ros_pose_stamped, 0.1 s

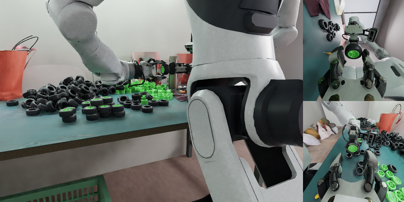R 326 -13 180, 0 100 0, 100 0 0, 63. L 321 36 179, -1 -100 0, 1 0 100, 51. Camera -503 471 248, 89 -40 -23, -41 -91 0
right_pose: {position: {x: 0.3256, y: -0.0130, z: 0.1803}, orientation: {x: -0.498, y: -0.501, z: -0.501, w: 0.500}}
right_gripper: {position: 0.0631}
left_pose: {position: {x: 0.3213, y: 0.0362, z: 0.1791}, orientation: {x: 0.707, y: -0.001, z: -0.005, w: 0.707}}
left_gripper: {position: 0.0512}

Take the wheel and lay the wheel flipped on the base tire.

right_pose: {position: {x: 0.3232, y: 0.0009, z: 0.1787}, orientation: {x: -0.497, y: -0.501, z: -0.501, w: 0.502}}
right_gripper: {position: 0.0626}
left_pose: {position: {x: 0.3211, y: 0.0360, z: 0.1789}, orientation: {x: 0.707, y: 0.000, z: -0.005, w: 0.707}}
left_gripper: {position: 0.0350}
